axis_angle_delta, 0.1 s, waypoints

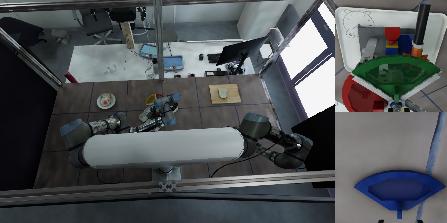R 246 -581 60, 0 50 -87, -100 -1 0, 47. L 521 14 307, 33 39 -86, -78 63 -1, 16. Camera -192 -6 1651, 42 -3 -91, -7 -100 0

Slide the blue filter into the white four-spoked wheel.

right position: 0.0 0.0 -1.6; rotation: 0.79 -0.24 -0.57 0.3; gripper: 2.8
left position: 0.0 0.0 0.0; rotation: -0.26 0.22 -0.94 0.2; gripper: 1.6
